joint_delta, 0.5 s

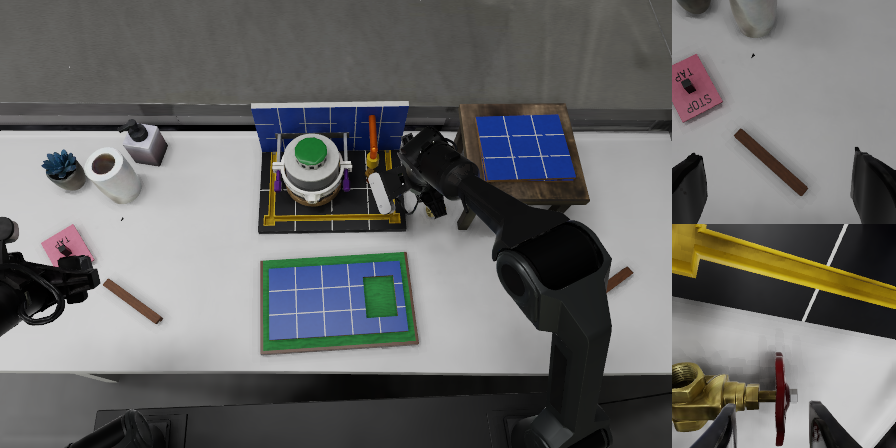R joints 24 122 -90 -22 51 -71, 445 -169 60, 30 -17 -94, 92 32 23, 30. L joints 28 49 -53 -17 65 25, 209 358 282, 59 8 -80, 12 -99 -1, 69. Camera 3 5 849, 42 -1 -91, -2 -100 0

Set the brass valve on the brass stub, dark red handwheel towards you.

R492519500497477506496 L500500500500500500501
